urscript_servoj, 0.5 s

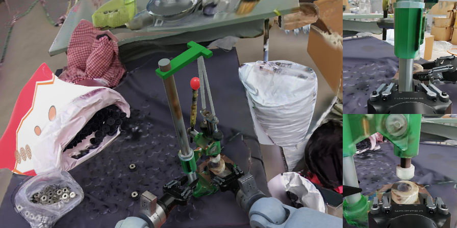R joints -8 73 -56 74 65 -2 26, 661 131 43, 78 50 -37, 54 -84 0, 58. L joints 57 -53 -18 -93 -32 14 17, 599 207 72, 82 -47 -32, -49 -87 1, 28. Camera 6 35 1012, 67 22 -71, 12 -98 -18
servoj([-0.1349, 1.2688, -0.9691, 1.2829, 1.1374, -0.0414, 0.4602]) # right
rq_move(112) # right
servoj([0.9957, -0.9211, -0.3064, -1.6273, -0.5569, 0.2489, 0.3044]) # left
rq_move(186) # left

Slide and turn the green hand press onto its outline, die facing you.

servoj([-0.1399, 1.2733, -0.9686, 1.2907, 1.1370, -0.0427, 0.4832]) # right
rq_move(132) # right
servoj([1.0135, -0.9185, -0.3174, -1.6417, -0.5593, 0.2490, 0.2952]) # left
rq_move(208) # left
